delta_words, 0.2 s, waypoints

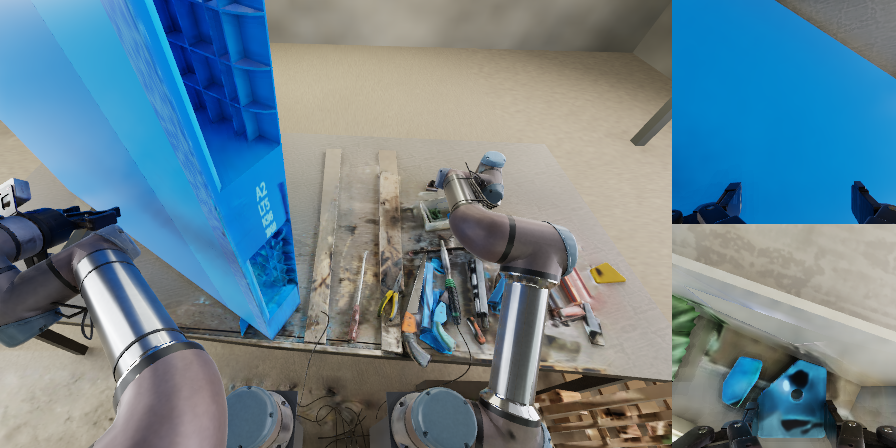R 576 969 827, 1 100 0, 83 0 56, 56. L -542 526 449, 2 56 83, -100 0 3, 87. Camera 990, 2 78 62, 100 -2 0

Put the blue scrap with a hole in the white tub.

R up 2 tipaway 0 open 14
